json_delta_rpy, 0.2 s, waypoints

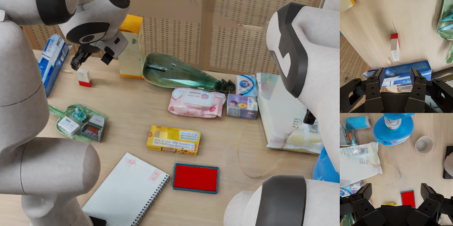R 327 -254 309, -3 0 -100, -100 0 3, 85. L 491 400 120, 8 49 -87, -99 16 0, 46. Camera -328 -112 1041, 59 16 -79, 27 -96 0

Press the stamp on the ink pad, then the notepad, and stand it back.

{"left": {"position": {"x": 1.0, "y": 0.1, "z": -3.2}, "rotation": {"roll": -0.1, "pitch": -0.1, "yaw": 0.0}}}
